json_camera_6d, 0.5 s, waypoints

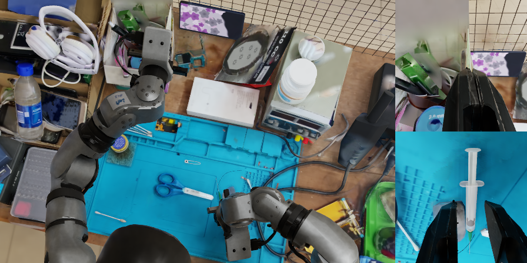R 60 183 991, -8 25 97, -98 14 -12, 25. L -64 -187 908, 14 -79 60, 99 17 0, 1. Camera 1021, 0 -28 -96
{"right": {"position": [0.060, 0.183, 0.991], "rotation": [0.170, 0.958, -0.233, -0.982, 0.145, -0.120], "gripper": 0.025}, "left": {"position": [-0.064, -0.187, 0.908], "rotation": [0.097, -0.591, -0.801, 0.986, 0.167, -0.003], "gripper": 0.001}}

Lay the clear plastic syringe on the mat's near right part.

{"right": {"position": [0.060, 0.183, 0.991], "rotation": [0.170, 0.958, -0.233, -0.982, 0.145, -0.120], "gripper": 0.026}, "left": {"position": [-0.064, -0.182, 0.924], "rotation": [0.099, -0.587, -0.804, 0.986, 0.169, -0.003], "gripper": 0.000}}
